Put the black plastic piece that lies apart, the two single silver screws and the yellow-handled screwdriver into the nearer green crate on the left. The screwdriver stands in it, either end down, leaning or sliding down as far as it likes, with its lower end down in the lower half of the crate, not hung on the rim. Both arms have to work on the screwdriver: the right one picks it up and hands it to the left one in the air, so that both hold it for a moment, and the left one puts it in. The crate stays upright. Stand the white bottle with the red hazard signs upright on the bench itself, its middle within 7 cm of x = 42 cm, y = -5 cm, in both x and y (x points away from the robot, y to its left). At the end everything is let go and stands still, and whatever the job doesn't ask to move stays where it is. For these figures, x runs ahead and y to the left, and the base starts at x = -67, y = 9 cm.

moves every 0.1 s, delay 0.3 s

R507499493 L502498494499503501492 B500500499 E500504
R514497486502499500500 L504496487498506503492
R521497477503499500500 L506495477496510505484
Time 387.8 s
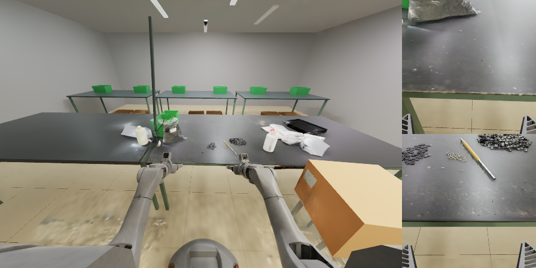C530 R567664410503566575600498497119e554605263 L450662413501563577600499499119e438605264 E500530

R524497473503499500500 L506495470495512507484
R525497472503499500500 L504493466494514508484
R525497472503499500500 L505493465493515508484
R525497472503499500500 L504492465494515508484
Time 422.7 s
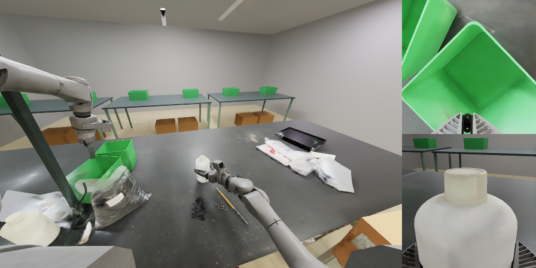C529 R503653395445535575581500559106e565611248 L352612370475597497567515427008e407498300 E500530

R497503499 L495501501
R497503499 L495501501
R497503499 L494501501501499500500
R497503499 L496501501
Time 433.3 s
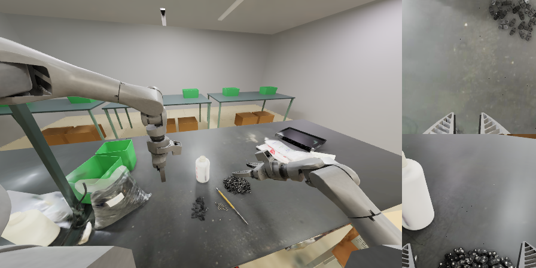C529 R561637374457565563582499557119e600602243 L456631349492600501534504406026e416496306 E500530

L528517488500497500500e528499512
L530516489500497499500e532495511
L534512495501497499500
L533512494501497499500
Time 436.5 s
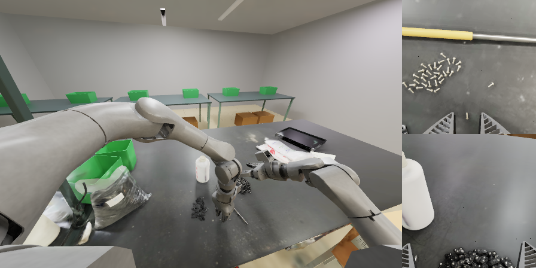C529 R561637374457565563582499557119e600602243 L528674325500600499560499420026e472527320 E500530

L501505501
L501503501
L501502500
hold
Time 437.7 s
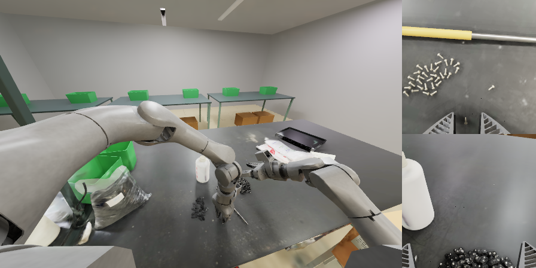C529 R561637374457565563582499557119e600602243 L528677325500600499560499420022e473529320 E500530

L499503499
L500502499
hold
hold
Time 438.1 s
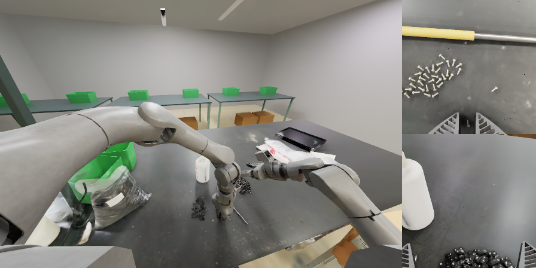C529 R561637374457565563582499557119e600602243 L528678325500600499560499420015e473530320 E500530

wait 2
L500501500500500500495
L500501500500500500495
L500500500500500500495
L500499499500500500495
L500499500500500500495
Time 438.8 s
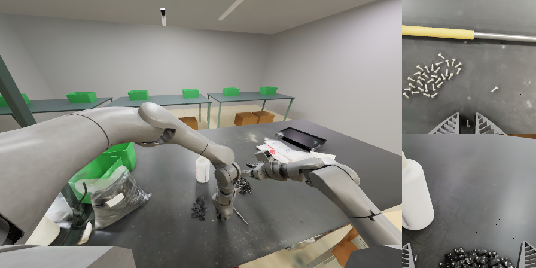C529 R561637374457565563582499557119e600602243 L528678326500600499560499420011e473530320 E500530

L500499500500500500496
hold
hold
hold
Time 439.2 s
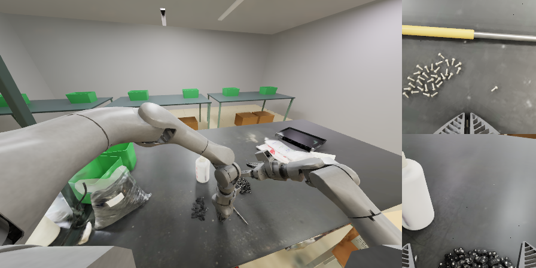C529 R561637374457565563582499557119e600602243 L528678325500600499560499420002e473530320 E500530

L499499500500500500507
hold
L500492500
L500486500
L500478501
L499474501
L498472501
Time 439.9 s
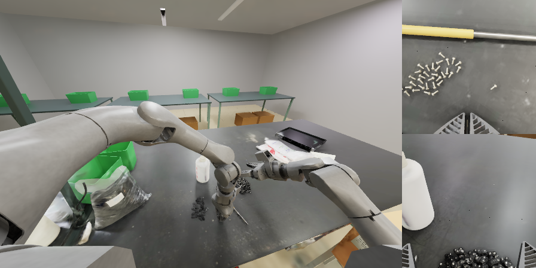C529 R561637374457565563582499557119e600602243 L528675325500600499561499420002e472528320 E500530

L498472501
L498483501
L498494501
L497499499
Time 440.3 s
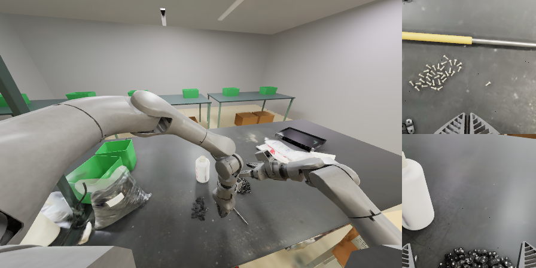C529 R561637374457565563582499557119e600602243 L528665325501600499561499421002e470522321 E500530

L498499499
hold
hold
hold
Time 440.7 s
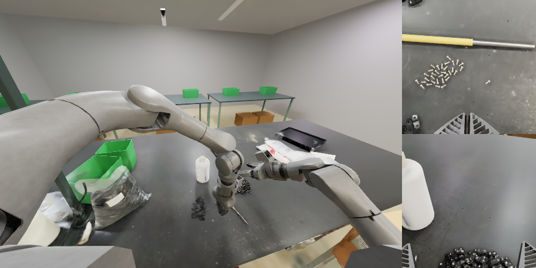C529 R561637374457565563582499557119e600602243 L528663325500600499560499420002e469519321 E500530

hold
L491493503
L481486507500502501500
L473484510500503501500
L470485511501504501500
L467485511500504501500
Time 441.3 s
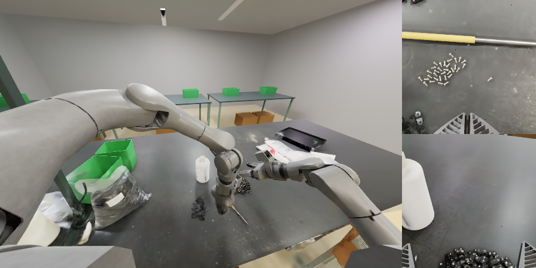C529 R561637374457565563582499557119e600602243 L524661326500600499560499420002e466517321 E500530

L466485511500504501500
L466486512500504501500
L466486511500504501500
L466486511500503501500e469493498
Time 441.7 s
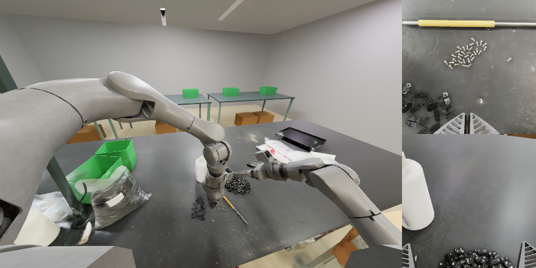C529 R561637374457565563582499557119e600602243 L512655331498600500555501416002e457511321 E500530

L467486511500503501500e468494497
L467486510500504501500
L467486509500504501500
L467485510500503500500
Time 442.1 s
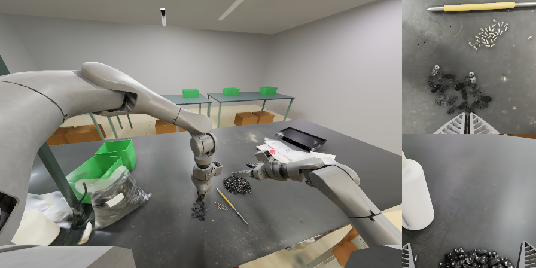C529 R561637374457565563582499557119e600602243 L499649336497600500550502414002e446507320 E500530

L467485511499503500500
L467486510499504501500e480486490
L467486510500504501500e483483489
L468484511501504501500
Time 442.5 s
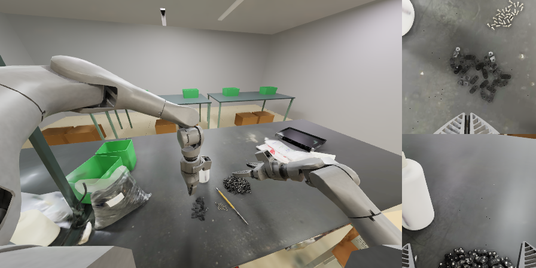C529 R561637374457565563582499557119e600602243 L486643340496600500546502411002e436503317 E500530

L468484511500503501500
L467486509499503501500
L468486509500503501500e486482486
L468485509500504501500e489478484
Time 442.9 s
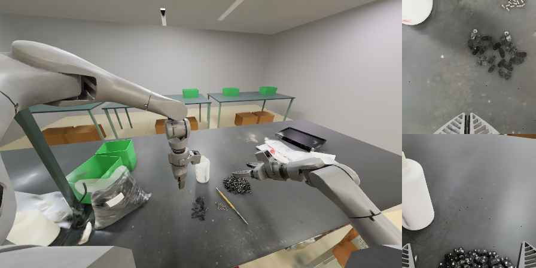C529 R561637374457565563582499557119e600602243 L473638344494600501540503409002e428498313 E500530

L473482515501504500500
L472483513501504499500
L471485511500504500500
L472485510500504500500e493481484
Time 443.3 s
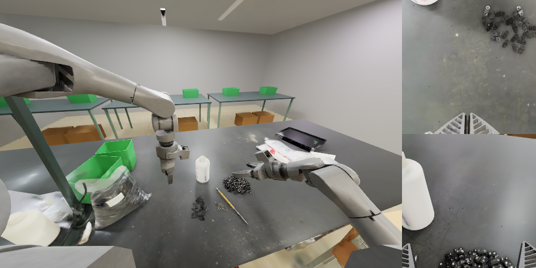C529 R561637374457565563582499557119e600602243 L459632349491600501535504407002e422493308 E500530

L473484511501504500500e495481484
L474481515502504499500
L473483514501504499500
L472484512500504500500
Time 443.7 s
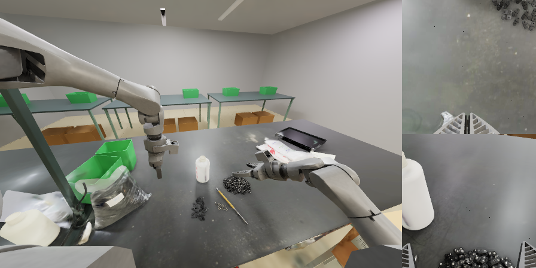C529 R561637374457565563582499557119e600602243 L445627352490599501530504405002e418488302 E500530

L472484513501504500500
L472484513501504500500
L471484513500504500500
L471483514500505500500
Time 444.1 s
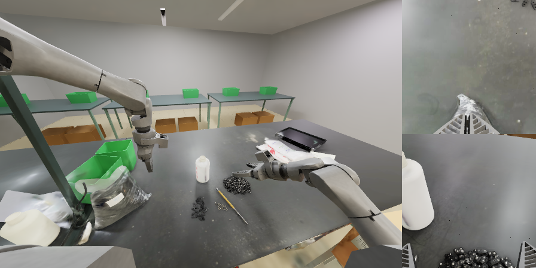C529 R561637374457565563582499557119e600602243 L433621357489599502525505403002e415483297 E500530

L471484513501505500500
L471485512501504500500e487502489
L470485512501503500500e486504490
L469488510500502500500
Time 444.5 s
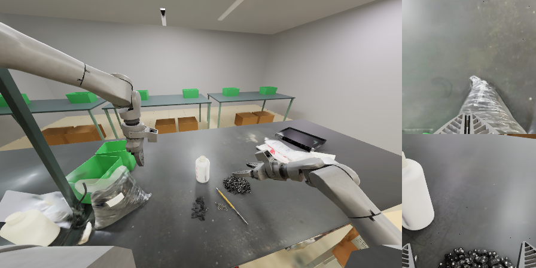C529 R561637374457565563582499557119e600602243 L420615361488599503519505402002e411482292 E500530

L468490509
L467491509500500501500
L466492509500498502500
L465494508501497502500e491509498
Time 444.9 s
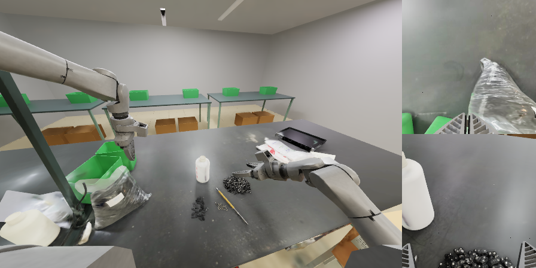C529 R561637374457565563582499557119e600602243 L407610366488599504517506402002e408482289 E500530

L464497506501496502500e489511499
L465502503500494501500
L464503503499493502500
L463505502499491502500
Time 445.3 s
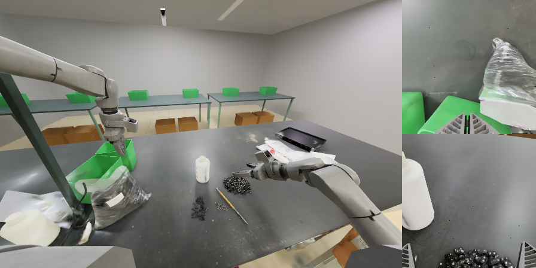C529 R561637374457565563582499557119e600602243 L393607370484599505521508403002e406484289 E500530

L463506501500490502500
L464508500500489502500
L464510500500487503500
L464512499500486503500
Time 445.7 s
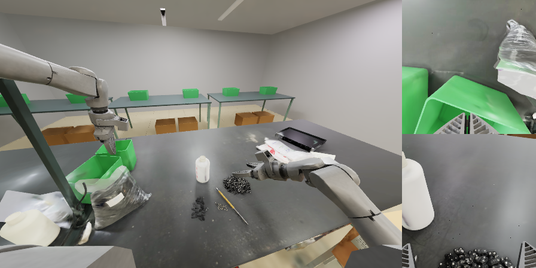C529 R561637374457565563582499557119e600602243 L379607372481598504532510406002e405488291 E500530

L464513499501486503500e499518512
L465517498501484502500e499521512
L464522495501483502500
L469528491501482502500
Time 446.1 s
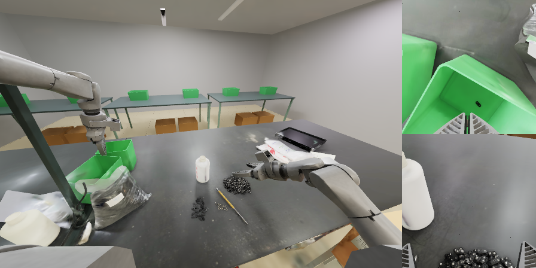C529 R561637374457565563582499557119e600602243 L365610373478597502549513414002e405493295 E500530

L473531491502481502500
L480535489503481501500
L485538486503481501500
L489539484502482501500
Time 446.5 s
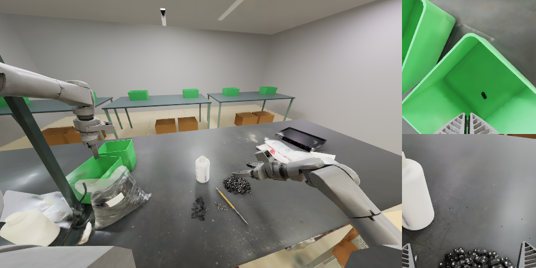C529 R561637374457565563582499557119e600602243 L353619372476597500568517429002e405501300 E500530

L491540484502483501500
L492540484502486500500
L492540482501488500500
L492540483501491501500
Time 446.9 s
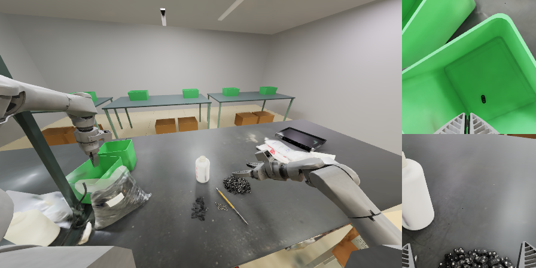C529 R561637374457565563582499557119e600602243 L349632369475597500584521450002e405510303 E500530

L492540483500494501500
L493539483499496500500
L494539486
L495537488
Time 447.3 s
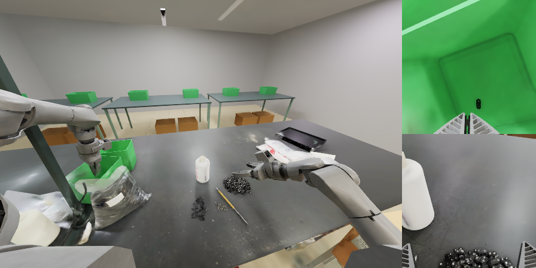C529 R561637374457565563582499557119e600602243 L347646364475597499589523462002e403518304 E500530

L496532490e497521498
L497525492e497518498
L496518489
L497514493
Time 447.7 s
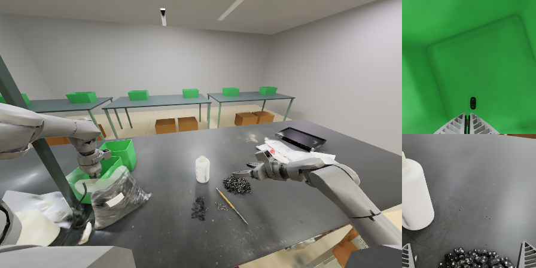C529 R561637374457565563582499557119e600602243 L345659362475597499590523463002e403526305 E500530

L499513497
L499513497
L499511498
L500509498
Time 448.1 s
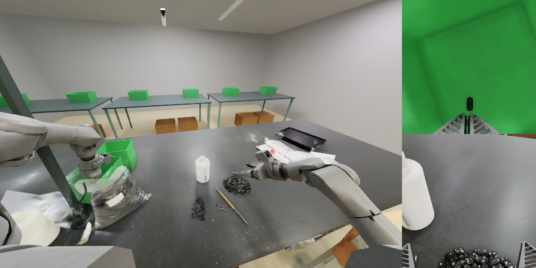C529 R561637374457565563582499557119e600602243 L344665358475597498590523464002e403530305 E500530

L500508498
L500507499
L500507499
L501507499
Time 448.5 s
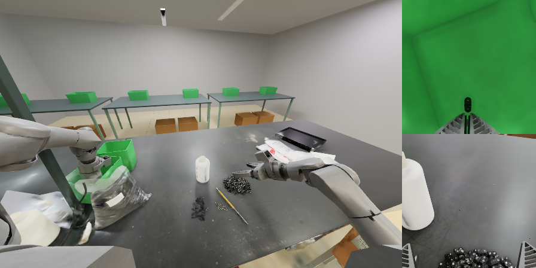C529 R561637374457565563582499557119e600602243 L344668357475597498590523464002e403533305 E500530

L500506499
L501504500
L501503501
L501502501
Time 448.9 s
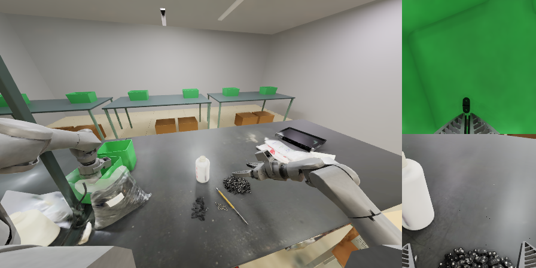C529 R561637374457565563582499557119e600602243 L343670357475597498590523464002e404534305 E500530

L501502500
L502502500
L502502500
L501501500
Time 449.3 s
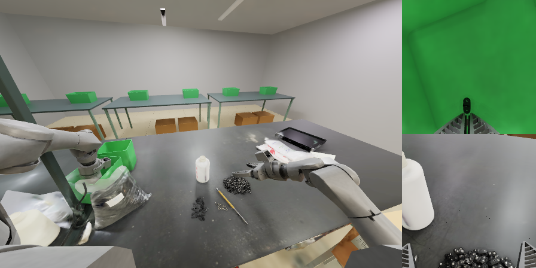C529 R561637374457565563582499557119e600602243 L343670357475597498590523463002e404534305 E500530

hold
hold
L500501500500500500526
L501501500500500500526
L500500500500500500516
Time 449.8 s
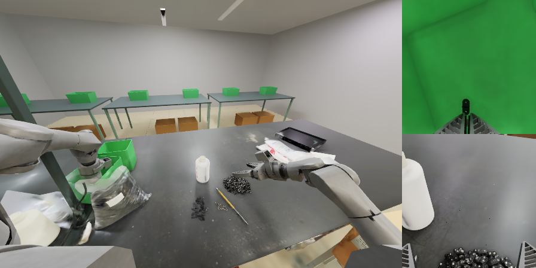C529 R561637374457565563582499557119e600602243 L343670357475597498590523463002e404534305 E500530

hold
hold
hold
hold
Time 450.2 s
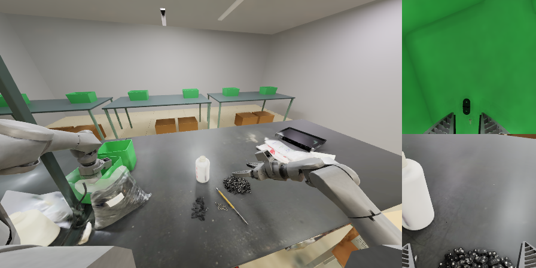C529 R561637374457565563582499557119e600602243 L343670357475597498590523463026e404534305 E500530

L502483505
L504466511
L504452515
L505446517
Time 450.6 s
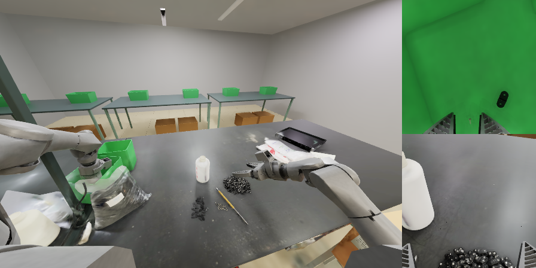C529 R561637374457565563582499557119e600602243 L344669358475597498590523463026e403532305 E500530

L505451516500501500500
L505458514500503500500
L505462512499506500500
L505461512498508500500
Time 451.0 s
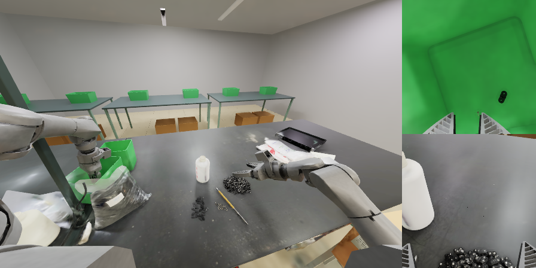C529 R561637374457565563582499557119e600602243 L346650363475597498590522462026e403523304 E500530

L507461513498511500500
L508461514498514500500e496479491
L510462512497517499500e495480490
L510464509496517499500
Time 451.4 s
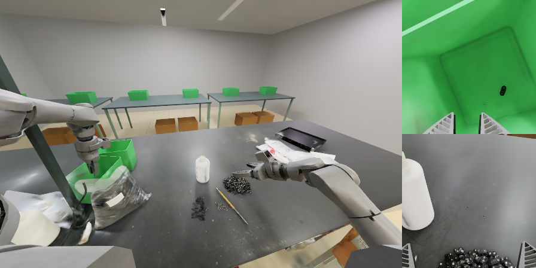C529 R561637374457565563582499557119e600602243 L347636366475597497585521452026e404514303 E500530

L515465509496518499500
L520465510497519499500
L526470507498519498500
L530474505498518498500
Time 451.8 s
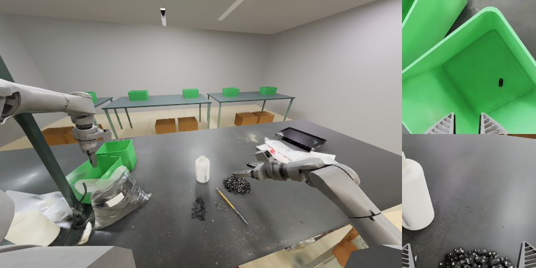C529 R561637374457565563582499557119e600602243 L351623369475597497571517432026e403506300 E500530

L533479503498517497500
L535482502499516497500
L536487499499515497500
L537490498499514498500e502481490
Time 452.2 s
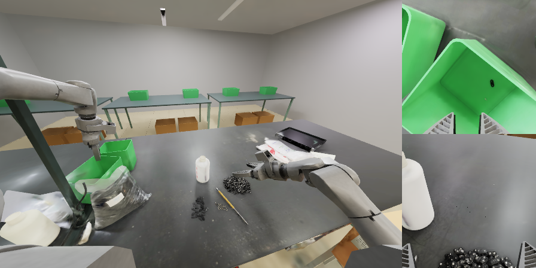C529 R561637374457565563582499557119e600602243 L362613371477597500552512416026e401498295 E500530

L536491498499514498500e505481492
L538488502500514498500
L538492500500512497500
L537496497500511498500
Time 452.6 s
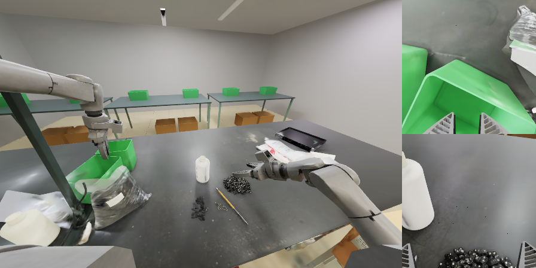C529 R561637374457565563582499557119e600602243 L376610370480598502535509407026e401492290 E500530

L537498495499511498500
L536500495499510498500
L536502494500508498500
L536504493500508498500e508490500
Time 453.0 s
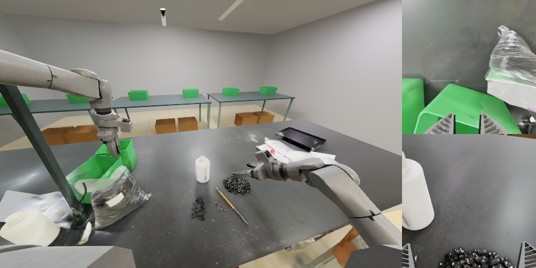C529 R561637374457565563582499557119e600602243 L391608369484599504520507402026e401488288 E500530

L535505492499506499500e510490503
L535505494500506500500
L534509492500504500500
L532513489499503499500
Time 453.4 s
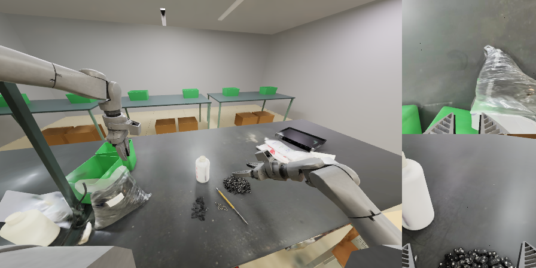C529 R561637374457565563582499557119e600602243 L406610366488599504510505401026e403486287 E500530

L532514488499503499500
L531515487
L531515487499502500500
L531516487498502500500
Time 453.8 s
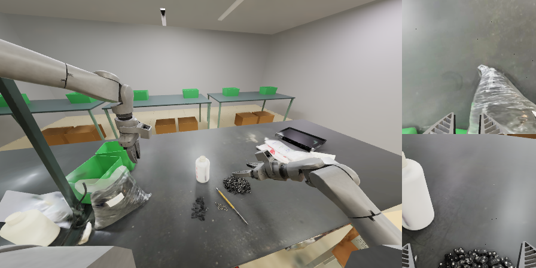C529 R561637374457565563582499557119e600602243 L419613364489599505504505400026e405485289 E500530

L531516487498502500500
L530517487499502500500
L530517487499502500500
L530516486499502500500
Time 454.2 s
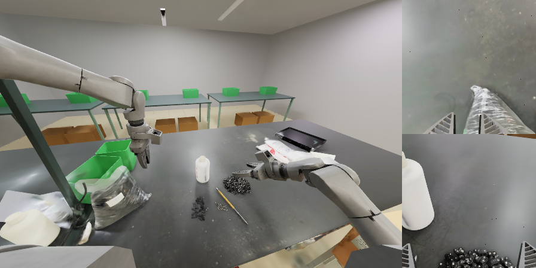C529 R561637374457565563582499557119e600602243 L433618360491599504501504400026e408486293 E500530

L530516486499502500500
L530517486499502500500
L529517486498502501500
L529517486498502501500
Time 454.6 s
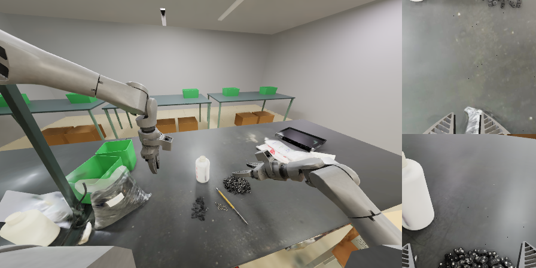C529 R561637374457565563582499557119e600602243 L446624356492600504498504400026e413488299 E500530

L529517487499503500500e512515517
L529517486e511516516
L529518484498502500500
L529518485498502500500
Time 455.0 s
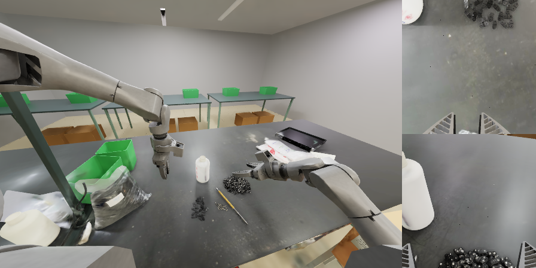C529 R561637374457565563582499557119e600602243 L459629352493600504495504400026e418491305 E500530

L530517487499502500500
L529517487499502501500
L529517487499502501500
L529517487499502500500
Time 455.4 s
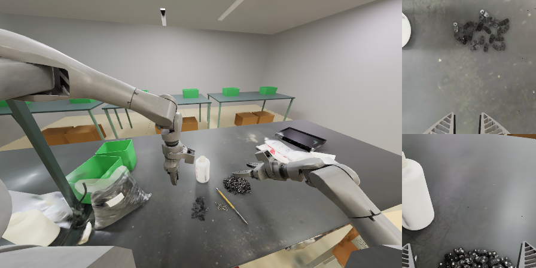C529 R561637374457565563582499557119e600602243 L473635347495600503492503400026e424497311 E500530

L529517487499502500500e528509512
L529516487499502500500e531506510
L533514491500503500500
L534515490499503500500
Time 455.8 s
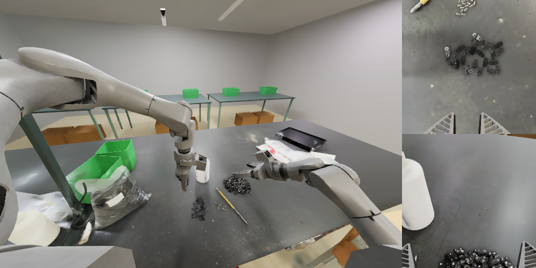C529 R561637374457565563582499557119e600602243 L485641342495600502490501400026e433502316 E500530

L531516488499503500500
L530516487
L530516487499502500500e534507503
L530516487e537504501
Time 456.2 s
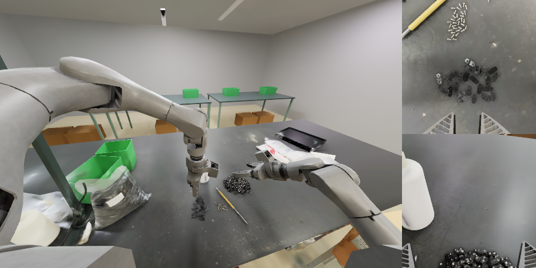C529 R561637374457565563582499557119e600602243 L499646339496600502486501401026e444506320 E500530

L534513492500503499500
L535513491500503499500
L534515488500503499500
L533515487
